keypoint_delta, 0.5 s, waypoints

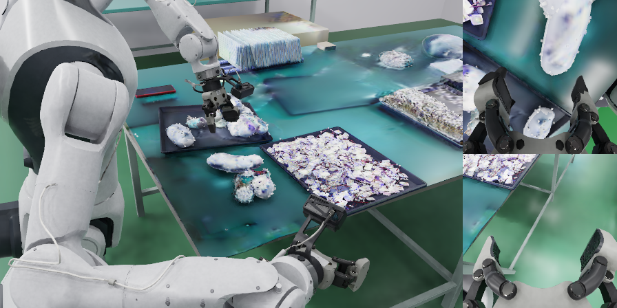R 201 566 562, 62 34 70, 75 0 -66, 121. L -24 567 1094, 28 92 -28, -60 -6 -80, 85. Camera 690, 0 52 85, 100 0 0

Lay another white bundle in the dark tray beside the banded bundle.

R500500500 L512503443477493488512495468
